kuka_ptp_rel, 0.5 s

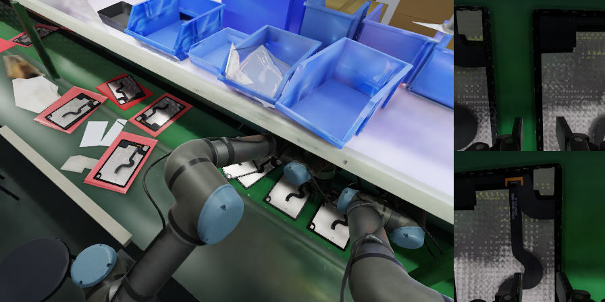R joints -80 -125 -90 -53 104 10, 673 -258 29, 0 23 -97, -1 -97 -23, 37. L joints -108 -136 -70 -61 78 -18, 672 -117 26, 0 -23 -97, -1 -97 23, 36. Camera 51 -115 975, 50 37 -78, 59 -80 0

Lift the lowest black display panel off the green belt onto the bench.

R: PTP_REL {A1 2.28, A2 0.40, A3 -0.86, A4 1.42, A5 -0.14, A6 4.32}
R: GRIP(36.2)
L: PTP_REL {A1 2.12, A2 1.39, A3 -2.14, A4 -0.08, A5 -0.04, A6 4.07}
L: GRIP(36.1)
